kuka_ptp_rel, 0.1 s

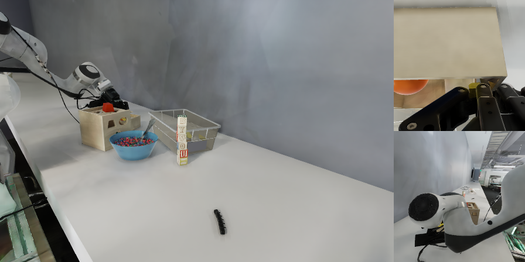R joints 89 57 -62 -96 4 123 100, 591 296 48, 35 -62 -70, 87 48 0, 5. Camera 55 -740 356, 68 66 -32, 71 -71 6

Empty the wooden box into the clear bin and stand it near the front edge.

PTP_REL {A1 0.12, A2 -1.59, A3 -0.70, A4 0.13, A5 0.09, A6 -0.78, A7 -1.07}
GRIP(0.0)
